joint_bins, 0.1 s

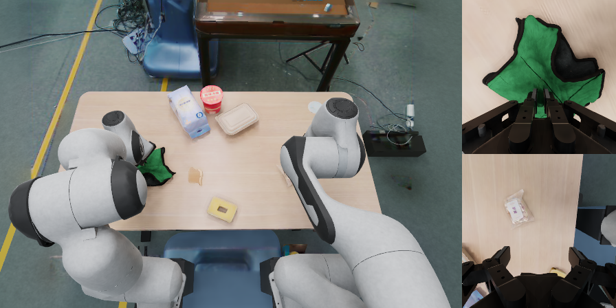R joints -1 -40 0 -153 -1 113 44, 335 -254 301, 0 -1 -100, -100 -2 0, 85. L joints -5 9 18 -144 -5 153 93, 449 360 75, -1 1 -100, -86 51 1, 10. Camera -1 7 1105, 42 -2 -91, -1 -100 2

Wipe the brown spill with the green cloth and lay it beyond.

128 128 128 128 128 128 128 255 124 127 126 127 130 128 117 0
